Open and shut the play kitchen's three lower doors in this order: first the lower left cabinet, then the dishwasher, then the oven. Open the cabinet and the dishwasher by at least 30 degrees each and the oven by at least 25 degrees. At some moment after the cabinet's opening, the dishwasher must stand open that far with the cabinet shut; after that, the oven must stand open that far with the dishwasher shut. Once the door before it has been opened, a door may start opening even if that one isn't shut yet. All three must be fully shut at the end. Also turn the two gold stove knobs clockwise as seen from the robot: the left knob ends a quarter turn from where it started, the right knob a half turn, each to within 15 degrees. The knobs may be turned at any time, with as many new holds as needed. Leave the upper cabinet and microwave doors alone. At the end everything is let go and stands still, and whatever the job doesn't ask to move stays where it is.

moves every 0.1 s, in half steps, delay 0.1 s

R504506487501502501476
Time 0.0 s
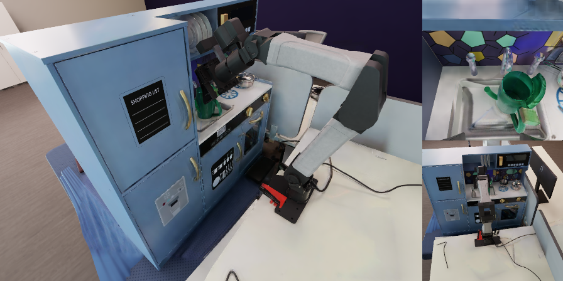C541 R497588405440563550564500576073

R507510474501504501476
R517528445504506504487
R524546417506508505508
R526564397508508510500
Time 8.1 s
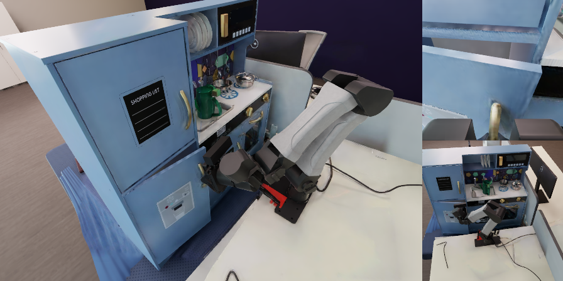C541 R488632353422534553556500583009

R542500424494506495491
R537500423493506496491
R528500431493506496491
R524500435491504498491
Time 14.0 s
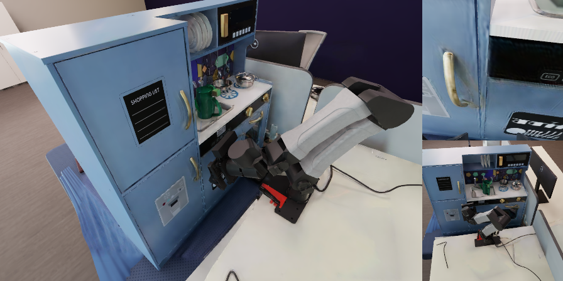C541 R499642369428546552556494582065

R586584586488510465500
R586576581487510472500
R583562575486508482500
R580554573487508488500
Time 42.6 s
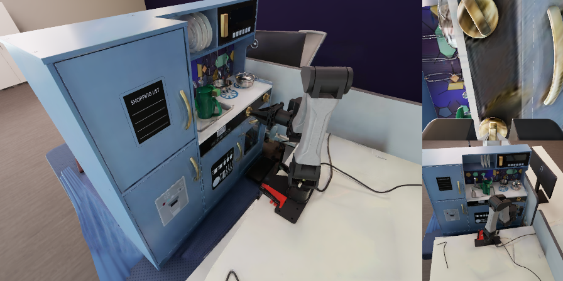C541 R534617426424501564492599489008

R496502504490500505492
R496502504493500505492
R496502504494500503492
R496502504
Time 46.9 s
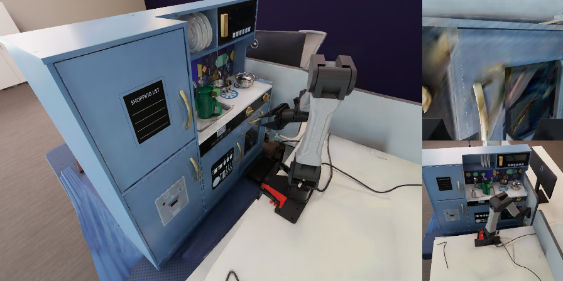C541 R548639440437545563531589468037

R481494521503502500492
R488492519
R494492513504502501495
R496492510
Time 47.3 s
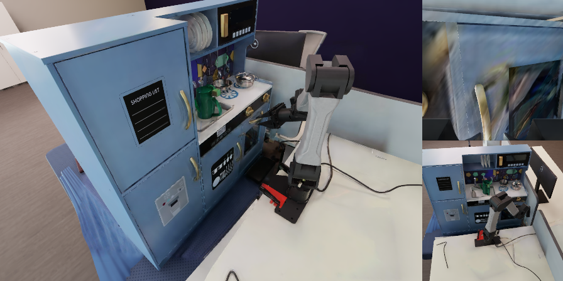C541 R546639441437545563532589468029

R496494507
R496494507
R497494506
R496494504
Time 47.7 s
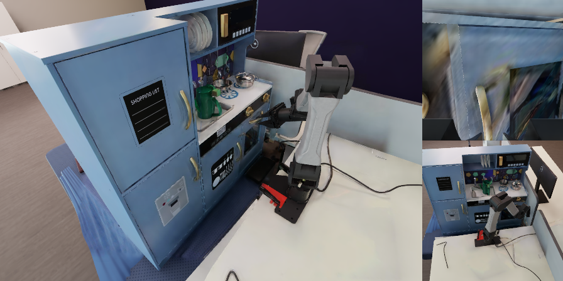C541 R546639442437545563531589468027

R497494503
R497496503
hold
hold
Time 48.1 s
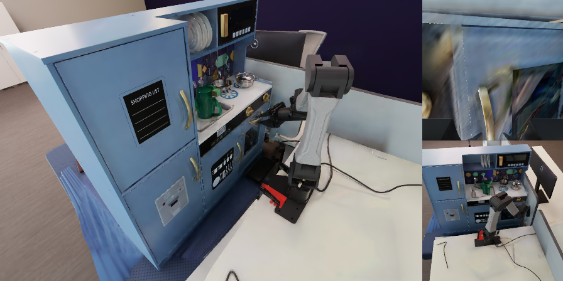C541 R545639442437544563531590468027

hold
R500500497497500500494
R500500497499500501494
hold
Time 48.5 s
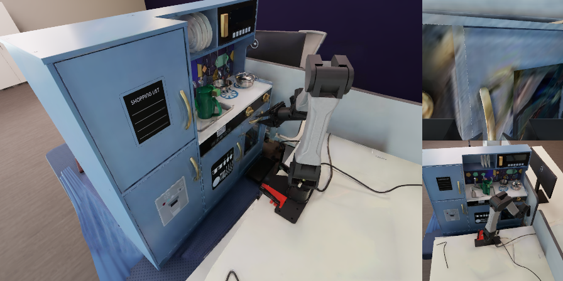C541 R545639443437544564531590469021

hold
hold
hold
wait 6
R499502499499500499479
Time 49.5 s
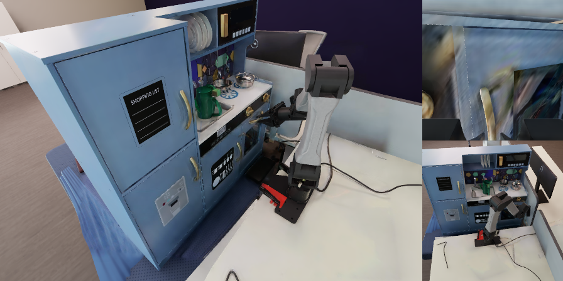C541 R545638443437544564531590469020

R499502499499500499479
R499502499500500500490
R500504497499500499491
R500502497499500499491
hold
R507504493
R515504487
R531508472496502499491
R547510457494500497491
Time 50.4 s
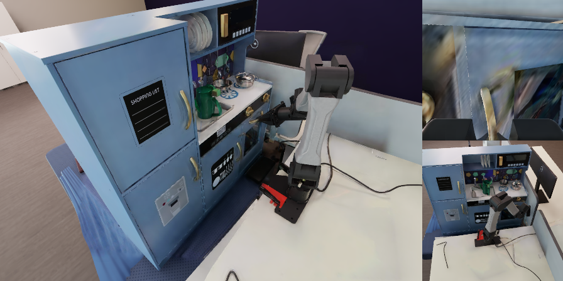C541 R545638443436544564531590469009

R564518442493502496491
R575522433491504495491
R577528433490506493492
R572530436490506491492
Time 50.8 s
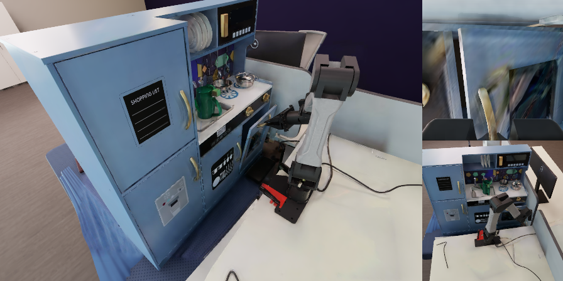C541 R555640435437546563531589466008

R568536440489506488492
R567538442488506486492
R557538449489504485492
R547536457489504488492
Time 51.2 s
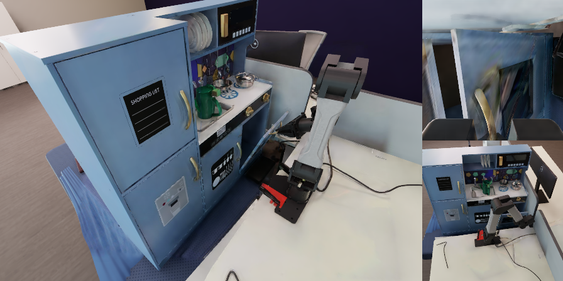C541 R566645426443553563534585460007

R533526470494502492493
R523520478496500496493
R511510485
R504504493
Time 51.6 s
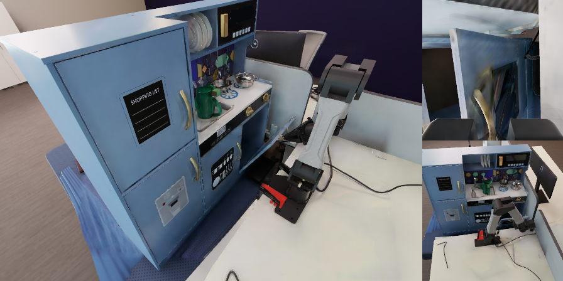C541 R571650422447558562538582457007

hold
hold
hold
R494494503
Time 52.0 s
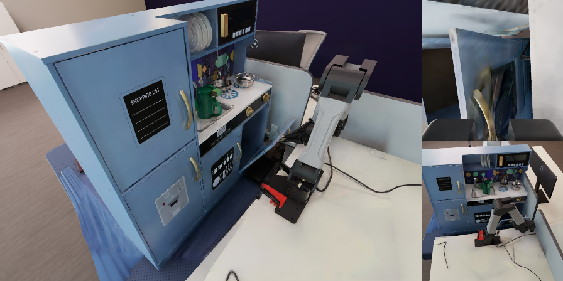C541 R572650421447558562539581457007

R488488508500498506493
R473476521505496510493
R456462533506496514493
R439454547509494517493
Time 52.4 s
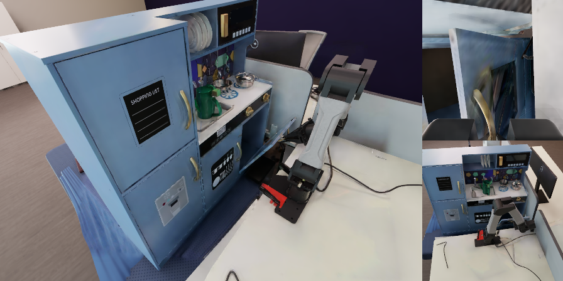C541 R571649422446558562538582457006

R431450556511494515493
R425454559511494515493
R424460560511496512493
R425466559509496511493
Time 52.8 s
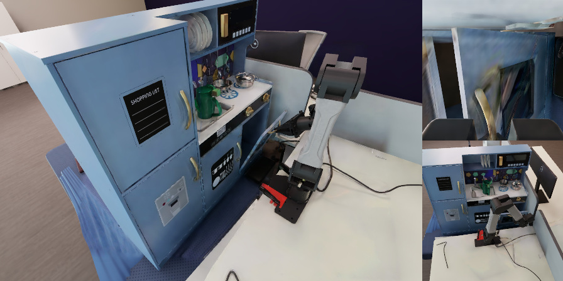C541 R561643430440551562535586462008

R429474557509498508492
R437480551507500507492
R444486547507500507492
R447490544507500504492
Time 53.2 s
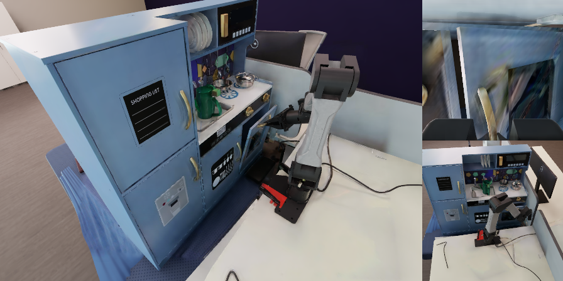C541 R552640437438548562533588465008

R452492541506500503492
R465496530
R476498521
R486500512
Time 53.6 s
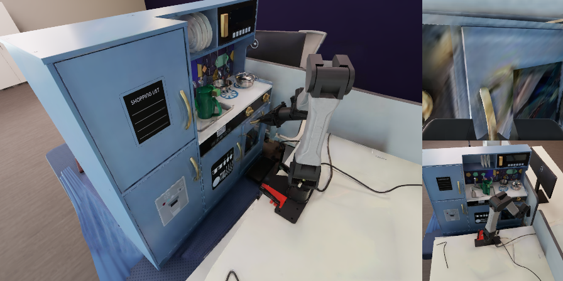C541 R546639442437546563532589467008

R490500508
R495502506
R495502506
R495502506
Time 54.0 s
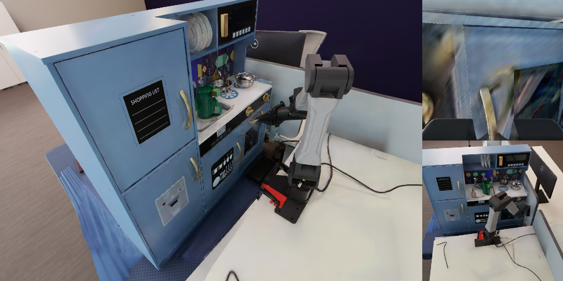C541 R545638443437545563532589467008

R495502506
R496502504
R496502504
R500496506504500501517
R506492505506500503517
R511490502506500503531
R518484498509500502513
R522484493510500501520
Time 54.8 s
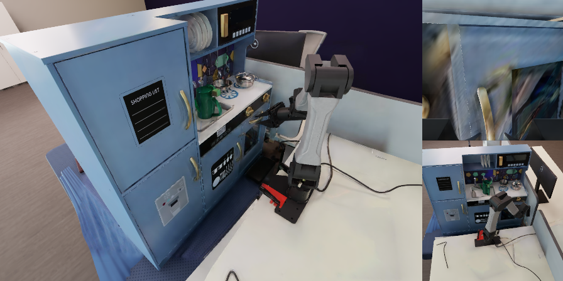C541 R545639442437546563531589466035

R525480490513498501509
R541484475511500499507
R556486459511502499500
R545482436513500501500
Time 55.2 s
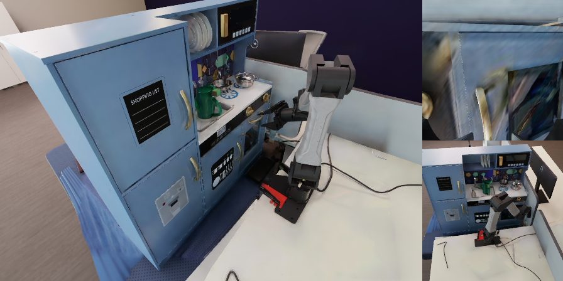C541 R549639441437544564529590467051

R527474422517496502500
R499464412524488503509
R483460409529486504509
R482464427527486503506
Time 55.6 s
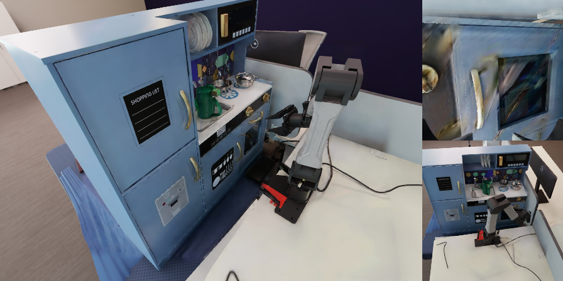C541 R554637429437540566527592471057

R485470446523490502500
R494476473518492501500
R499482486514496499500
R503486494513498498500
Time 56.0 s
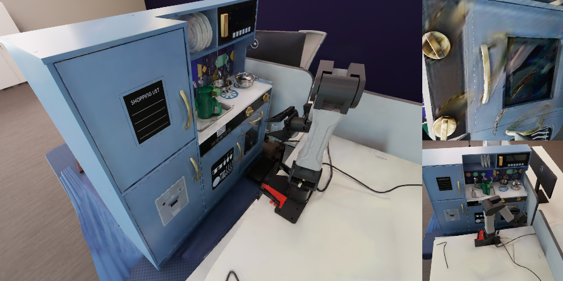C541 R551634421433534566526594478059

R504490496510500498500
R504490496510500498500
R506490497511500497500
R506490500510500495500
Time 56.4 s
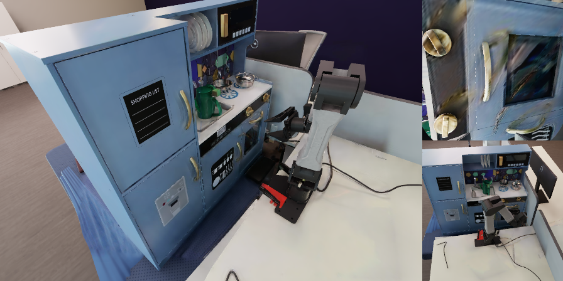C541 R551634421432533566526594479059

R503492503508500497500
R501496501
hold
hold
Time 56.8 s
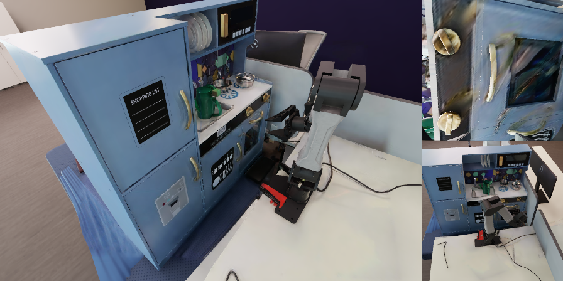C541 R551632421433531567527595484059

hold
hold
hold
hold
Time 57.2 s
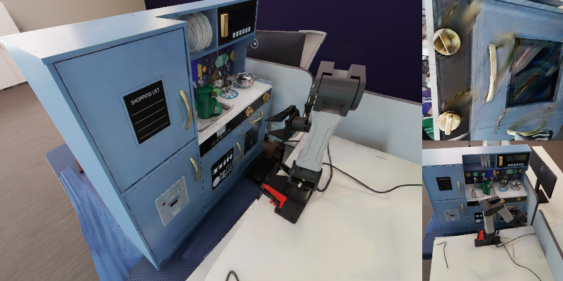C541 R551632421433531567527595484059

hold
hold
hold
hold
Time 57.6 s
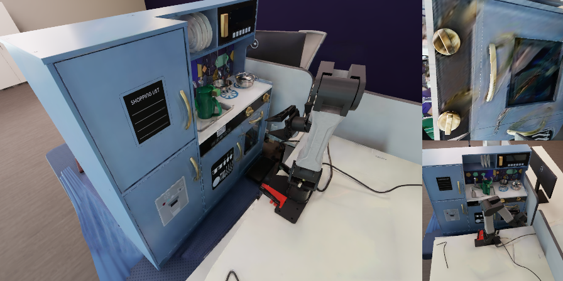C541 R551632421433531567527595484059

hold
hold
hold
hold
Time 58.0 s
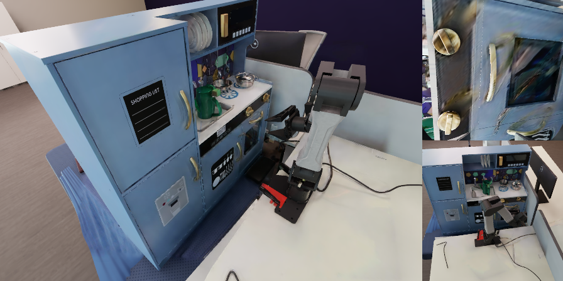C541 R551632421433531567527595484059

done
